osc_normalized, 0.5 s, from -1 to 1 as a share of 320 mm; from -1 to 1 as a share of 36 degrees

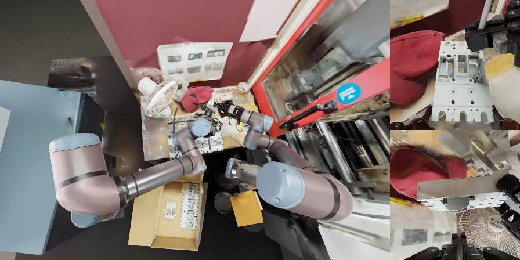R 455 -261 245, 65 68 -34, -72 69 0, 6. L 412 -213 164, 48 -33 -81, -57 -82 0, 75. Camera 76 -3 974, 31 -14 -94, -17 -98 8

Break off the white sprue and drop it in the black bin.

[-0.011, -0.018, 0.011, 0.000, 0.000, 0.000, 0.99, 0.000, 0.000, -0.001, 0.000, 0.000, 0.000, 0.20]
